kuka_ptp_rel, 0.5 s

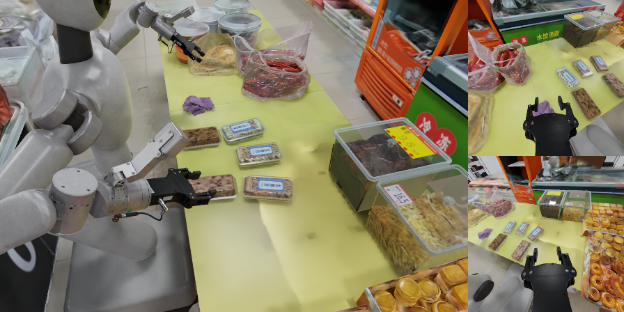R joints -61 41 96 -121 55 55 66, 267 -420 394, 78 40 -49, 41 -91 -9, 51. L joints 25 46 -51 -120 -26 60 -57, 370 405 266, 73 -31 -60, -36 -93 4, 52. Camera 242 -848 887, 16 70 -70, 98 -22 0

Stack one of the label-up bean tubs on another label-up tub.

R: PTP_REL {A1 7.51, A2 -0.18, A3 -28.36, A4 0.21, A5 16.84, A6 -6.58, A7 -22.79}
R: GRIP(50.0)
L: PTP_REL {A1 -17.38, A2 5.48, A3 32.80, A4 -0.10, A5 -48.29, A6 7.01, A7 52.72}
L: GRIP(50.2)
